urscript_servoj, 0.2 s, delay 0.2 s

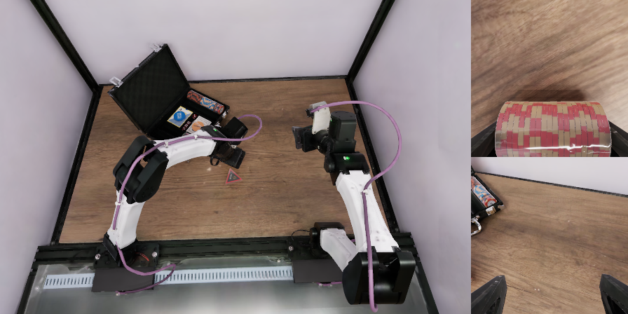R joints -2 55 44 -21 -15 -9, 322 -271 232, 83 23 -52, 26 -96 0, 70. L joints -47 124 89 -37 -5 -18, 337 -31 30, 29 -16 -94, -47 -88 0, 68. Camera -162 -44 923, 49 -1 -87, -4 -100 -1
servoj([-0.0292, 0.9628, 0.7623, -0.3637, -0.2609, -0.1519]) # right
rq_move(55) # right
servoj([-0.8187, 2.1561, 1.5461, -0.6453, -0.0898, -0.3152]) # left
rq_move(61) # left

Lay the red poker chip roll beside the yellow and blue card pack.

servoj([-0.8049, 2.0945, 1.6750, -0.8256, -0.0877, -0.3073]) # left
rq_move(95) # left
